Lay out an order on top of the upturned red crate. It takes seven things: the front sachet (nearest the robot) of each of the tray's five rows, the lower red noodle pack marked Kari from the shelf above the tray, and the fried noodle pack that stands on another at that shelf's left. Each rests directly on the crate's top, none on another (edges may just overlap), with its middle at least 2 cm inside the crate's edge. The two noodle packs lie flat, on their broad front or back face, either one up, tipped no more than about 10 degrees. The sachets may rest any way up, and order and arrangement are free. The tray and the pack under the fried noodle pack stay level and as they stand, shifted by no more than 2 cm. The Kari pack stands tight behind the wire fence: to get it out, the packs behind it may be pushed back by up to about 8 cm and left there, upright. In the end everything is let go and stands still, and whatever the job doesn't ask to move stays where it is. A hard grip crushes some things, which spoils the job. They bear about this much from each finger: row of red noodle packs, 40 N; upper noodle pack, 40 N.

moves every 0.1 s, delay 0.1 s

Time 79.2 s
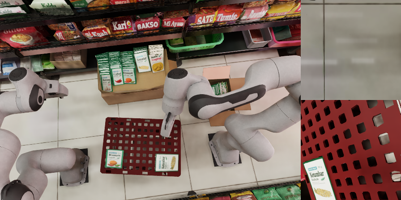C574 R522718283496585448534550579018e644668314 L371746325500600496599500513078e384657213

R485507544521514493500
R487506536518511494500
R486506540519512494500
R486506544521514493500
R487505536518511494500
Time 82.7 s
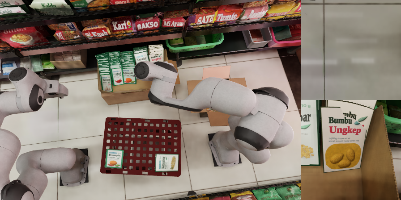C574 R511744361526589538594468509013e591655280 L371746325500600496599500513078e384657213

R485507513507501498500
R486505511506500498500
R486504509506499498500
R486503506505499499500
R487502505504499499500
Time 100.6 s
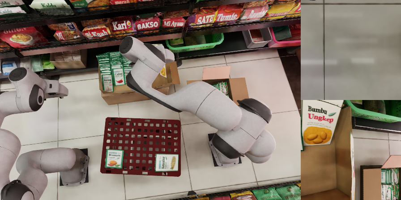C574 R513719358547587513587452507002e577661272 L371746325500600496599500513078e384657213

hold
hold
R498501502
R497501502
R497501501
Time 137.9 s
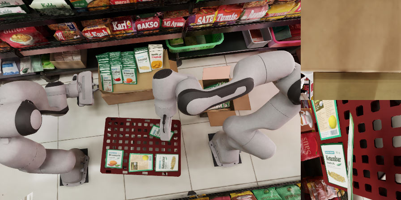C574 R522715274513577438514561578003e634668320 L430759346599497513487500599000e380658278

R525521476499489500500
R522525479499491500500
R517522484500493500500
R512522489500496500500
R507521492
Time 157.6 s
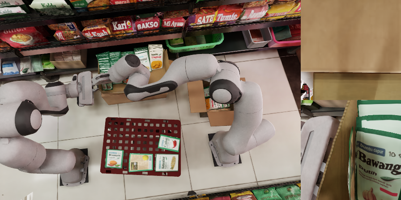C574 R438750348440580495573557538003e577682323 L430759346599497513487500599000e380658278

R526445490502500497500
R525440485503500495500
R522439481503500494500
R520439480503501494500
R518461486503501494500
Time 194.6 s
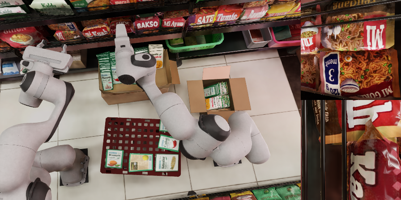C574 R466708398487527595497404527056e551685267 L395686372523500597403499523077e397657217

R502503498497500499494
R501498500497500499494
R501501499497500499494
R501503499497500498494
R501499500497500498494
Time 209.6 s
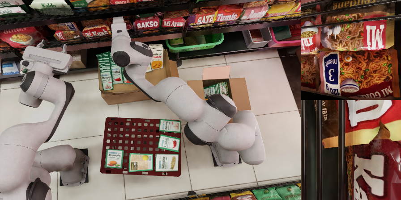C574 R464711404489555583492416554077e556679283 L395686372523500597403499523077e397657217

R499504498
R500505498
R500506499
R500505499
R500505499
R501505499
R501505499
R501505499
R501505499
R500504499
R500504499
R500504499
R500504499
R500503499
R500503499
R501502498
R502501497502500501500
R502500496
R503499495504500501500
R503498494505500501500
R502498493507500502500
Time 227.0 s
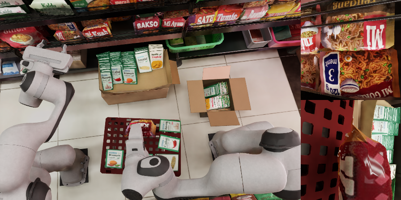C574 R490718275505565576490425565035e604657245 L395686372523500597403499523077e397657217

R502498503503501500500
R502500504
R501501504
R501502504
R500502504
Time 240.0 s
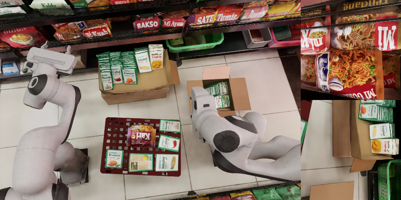C574 R544696300487582555490443582076e665675239 L400686370524500597403500524077e409662216

L488505530500518501500
L485508535499520500500
L485509538498520500500
L488508540498521500500
L493504530499515501500
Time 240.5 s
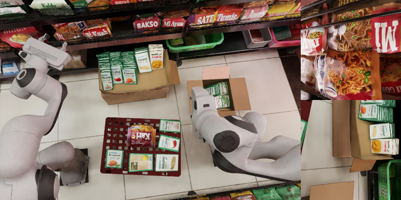C574 R544696300487582555490443582076e665675239 L396687378542499591409500542077e403656225

L497501520499508501500
L508499519499504501500
L518497521500502502500
L523497524500502503500
L522498526
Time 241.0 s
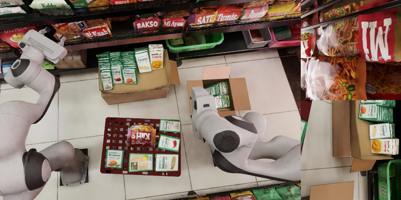C574 R544696300487582555490443582076e665675239 L394689387553499585415502553077e395652237

L516499523
L513500522
L511500520
L511500518
L510499517
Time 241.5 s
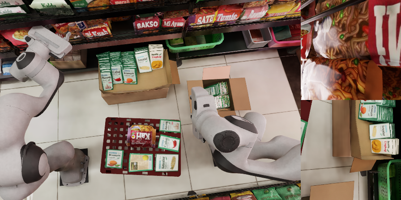C574 R544696300487582555490443582076e665675239 L399689393555500584416502555077e393652243

L508499513
L506499510
L504498506
L504498504501498502495
L503498504501498502495
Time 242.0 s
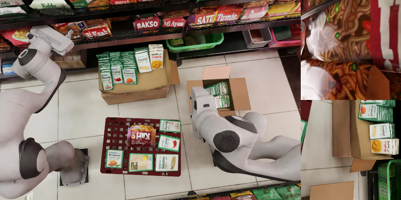C574 R544696300487582555490443582076e665675239 L401689396555500584417502555076e392651246

L504498503502498502494
L504498503502499502494
L503499502501499501494
hold
hold
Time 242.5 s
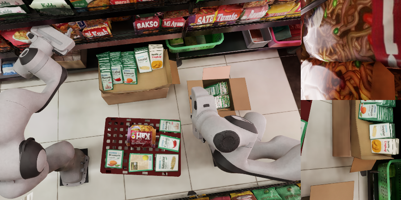C574 R544696300487582555490443582076e665675239 L402689397554500584416500554063e392651246

hold
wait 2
L499500498500500500495
L497500496500500500495
L495500494500500500494
L493500492500501500494
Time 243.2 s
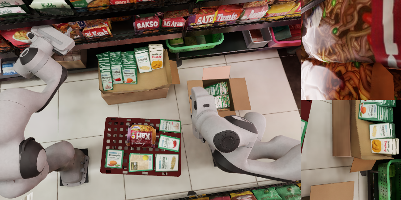C574 R545696300487582555490443582076e665675239 L402689397553500585415500553057e392651246

L493500492500501500495
L494500491500501500494
L496501491500501500494
L497501491500501500494
L498501491500501500494
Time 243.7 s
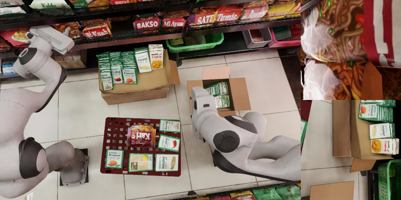C574 R545696300487582555490443582076e665675239 L400688398553500585415500553047e391651246

L498501491500501500495
L498501491500501500495
L498501491500501500507
L499500492
L500500494
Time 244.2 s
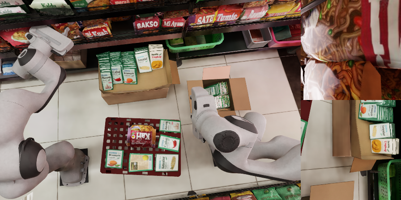C574 R545696300487582555490443582076e665675239 L400689397553499585415500553045e392651246

L501501496
L502500499
L502500500
L502500501
L502500502
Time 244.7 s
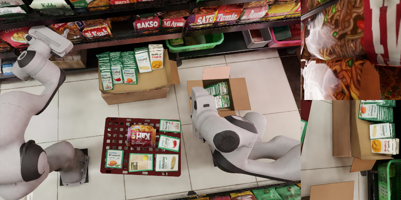C574 R545696300487582555490443582076e665675239 L400689395553499585415499553045e392652244

L501500502
L501500502
L501500502
L501500502
L501500502
L501500502
L500500502
L500500502
L500500502
L500500502
L500500502
L500500502
L500500502
L500500502
L500500502
L500500502
L500500502
L498498496
L496496489
L493496477
L491495466
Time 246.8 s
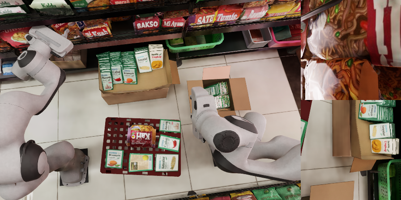C574 R545696300487582555490443582076e665675239 L400689395554500584416500554045e393652243

L491496451
L493497442
L496497442
L499498445
L500498451
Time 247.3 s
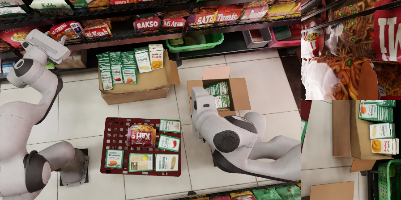C574 R545696300487582555490443582076e665675239 L398689385554500584416501554045e396653234

L500498458
L500498464
L499498469
L499498472
L499497474
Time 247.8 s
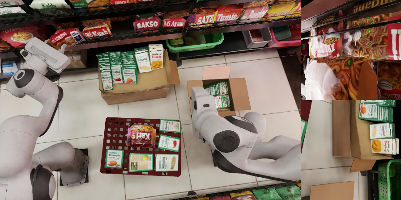C574 R545696300487582555490443582076e665675239 L399689375554501584416500554044e400656224

L498497475
L498497475
L498497477
L498497480
L498496482
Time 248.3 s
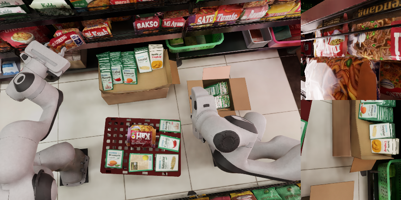C574 R545696300487582555490443582076e665675239 L399689372554501584416500554044e401657220

L498496484
L498496485
L498497487
L499497490
L500498494
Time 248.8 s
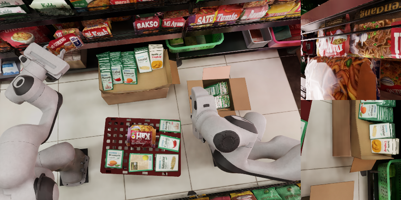C574 R545696300487582555490443582076e665675239 L398689368554500584416500554044e402658217

L501499498
hold
L500501503
L500501504
L500501504
L500501504
L500501504
L500501504
L500501504
L500501504
L500500504
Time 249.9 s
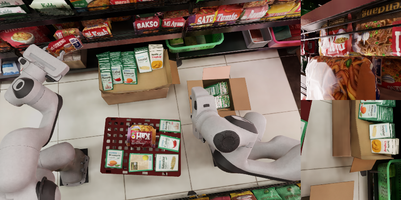C574 R545696300487582555490443582076e665675239 L399689367554500584416500554044e403660215

L500499503
L500498503
L500498502
L500498502
hold
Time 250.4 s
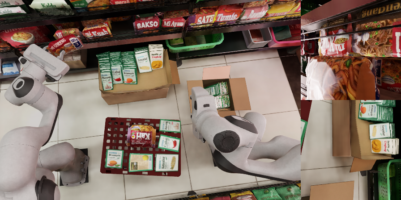C574 R545696300487582555490443582076e665675239 L399689367554500584416500554044e403659216

hold
hold
hold
L508503494496503508500
L517504489493507514500
L524504485490509518500
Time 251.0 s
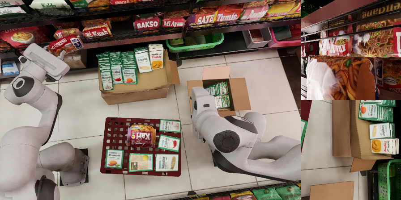C574 R545696300487582555490443582076e665675239 L399689367555501584416499555044e403659216

L528501481489509519500
L530500478489509520500
L530499475489509520500
L529500474489509521500
L529501473489509521500
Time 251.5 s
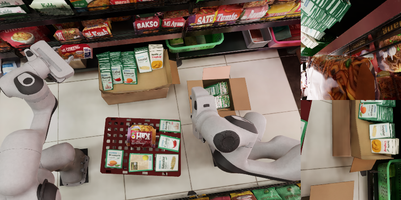C574 R545696300487582555490443582076e665675239 L410692363564531571429486570044e404660214

L529502473488509520507
L529503472488510519500
L528503471487510519500
L526504470487510519500
L525504469486510519500
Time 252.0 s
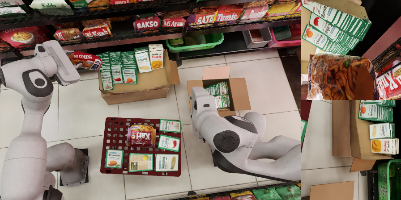C574 R545696300487582555490443582076e665675239 L421694355561558553447481582042e406663210

L524504469485509518500
L523505467484509518500
L523505467484509518500e505504496
L522506465483509517500e503503497
L522506463482510516500
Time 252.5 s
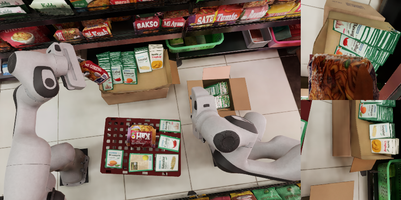C574 R545696300487582555490443582076e665675239 L430695345554578532464486592042e407664209

L522506461481510515500
L523507460480510514500
L523508459478510513500
L523508458477510511500
L522509457476510510500
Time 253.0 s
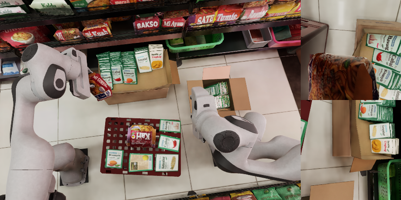C574 R545696300487582555490443582076e665675239 L438698329538592503482505598042e407664210

L521509457475510510500
L520509457474510511500
L520508456474511511500
L520507456474511511500
L520507455475511511500
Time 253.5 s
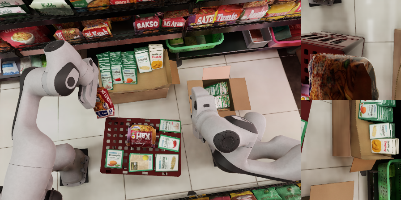C574 R545696300487582555490443582076e665675239 L445701313525592470495532595042e405661214

L520507455475510511500
L520507455475510512500
L519510455475511512507
L518512457477510512500
L513511466481508510500
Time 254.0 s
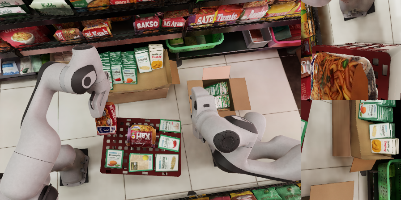C574 R545696300487582555490443582076e665675239 L452704298511583445502555583041e402658220

L508515475487505508500
L504518483491503506500
L501520486494501505500
L499521487495500505500
L498521487496500505500
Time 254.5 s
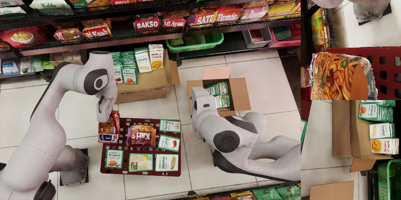C574 R545696300487582555490443582076e665675239 L456708290501574432506568573041e401656225

L499520488498499504500
L500519489498499504500
L500518490498499503500
L500518490498500503500
L500517490498500503500
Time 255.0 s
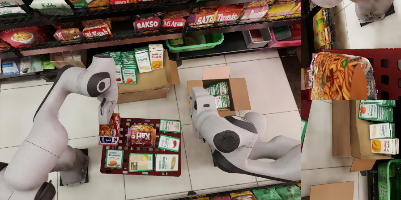C574 R545696300487582555490443582076e665675239 L456713288499572430505570572041e401656225

L500515491498500503500
L500512492
L499510493
L499509494
L499509494
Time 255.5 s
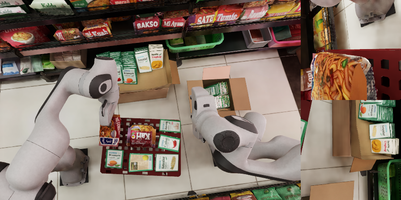C574 R545696300487582555490443582076e665675239 L456715287498571430504570571040e402656225

L499508495
L500505496
L500502498
hold
hold
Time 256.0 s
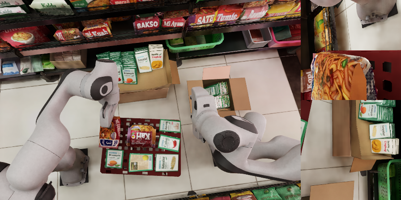C574 R545696300487582555490443582076e665675239 L456717285497570429503571570040e401656225

hold
hold
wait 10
L500502501500499499507
L500505501
L500506500
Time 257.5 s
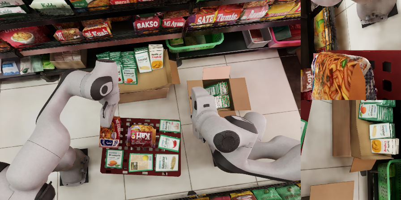C574 R545696300487582555490443582076e665675239 L456717286497571429503571571040e401656225

L500509499
L499512499
L499513498
L499515497
L499516497
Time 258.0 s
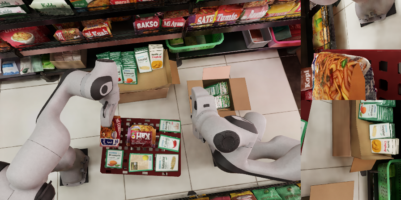C574 R545696300487582555490443582076e665675239 L456719286498571430502570571039e401656226

L500515496
L500515496
L499515496
L499514497
L499515497
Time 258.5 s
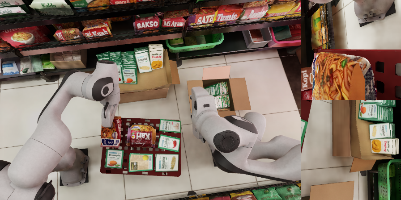C574 R545696300487582555490443582076e665675239 L456722286497571430502571571039e401656226

L499516497
L499515497
L499515497
L499516497
L498514497
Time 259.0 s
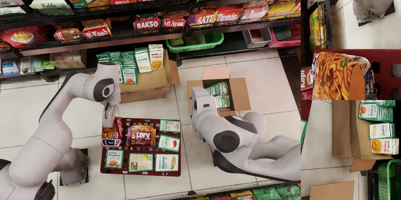C574 R545696300487582555490443582076e665675239 L456724286497571430501571571039e401655227

L498515497
L498516497
L498515497
L498516497
L498516497
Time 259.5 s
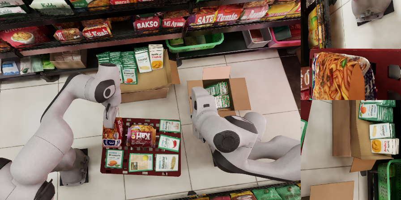C574 R545696300487582555490443582076e665675239 L456727286497571430501571571039e401655227

L498515497
L498512497
L498510497
L498508498
L498508498
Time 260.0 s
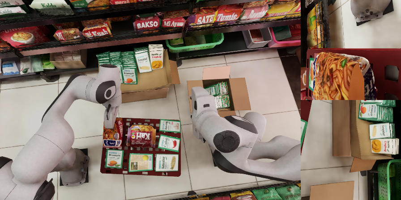C574 R545696300487582555490443582076e665675239 L456730286497571429501571571039e401655228

L498507498
L498505498
L499504499
L499503500
L499502500
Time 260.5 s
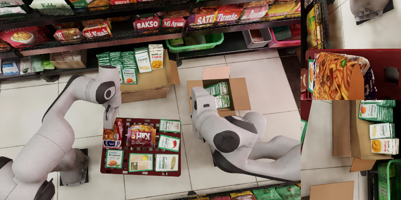C574 R545696300487582555490443582076e665675239 L456731286498570428503572570039e401655228

L500500500500500500500
hold
hold
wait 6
L500500500500500500523
L500500500500500500523
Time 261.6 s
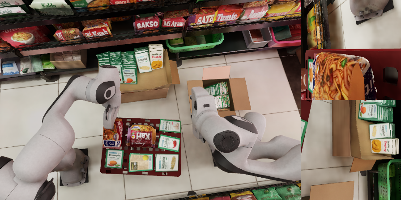C574 R545696300487582555490443582076e665675239 L456731286498570428503572569044e402655228

L500499500500500500513
L500498501
L500498501
L500498501
L500498501
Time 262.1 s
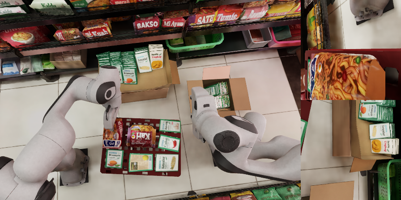C574 R545696300487582555490443582076e665675239 L456732285498570428503572569060e402655228

L500498501
L500497511
L501497521
L501495530
L502493537
L502474536
L502456533498503501500
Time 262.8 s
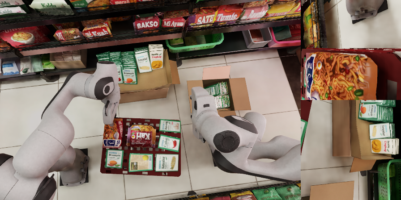C574 R545696300487582555490443582076e665675239 L456730292501571430503570571060e402655231

L495441526503503502506
L485432520509502503506
L475434514517501504509
L467438508523501504507
L463441501526501504510
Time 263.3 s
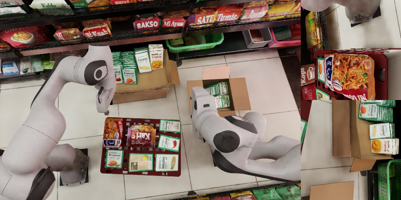C574 R545696300487582555490443582076e665675239 L453710302502576435504565576069e401654233

L461443496528502504507
L471460494521502504500
L481477493513502504500
L490493495505502504500
L493501498500502504500
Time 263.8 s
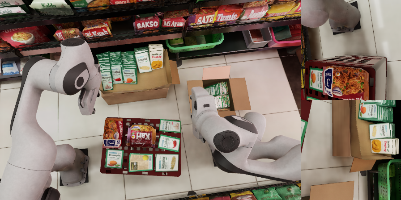C574 R545696300487582555490443582076e665675239 L444693302502591458503542591077e404659217

L493504500498502503500
L493504501498502503500
L495503500498502502500
L498501500
hold
